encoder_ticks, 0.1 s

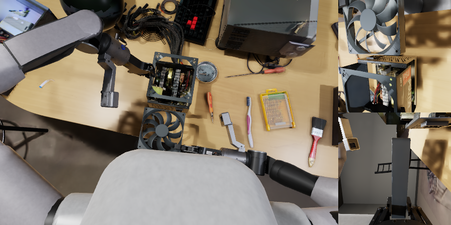R joints -5 64 -64 -110 102 14 41, 147 -4 104, 12 99 0, 0 0 -100, 25. L joints -98 51 117 -99 23 -46 -29, 379 102 136, -3 -49 -87, 10 87 -49, 12. Camera 120 25 834, 19 1 -98, 5 -100 0
1993,2773,1324,793,3206,2212,2509,25,930,2632,3382,922,2312,1530,1719,12

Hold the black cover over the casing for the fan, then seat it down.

1993,2773,1324,793,3206,2212,2509,0,928,2638,3383,913,2313,1536,1715,0
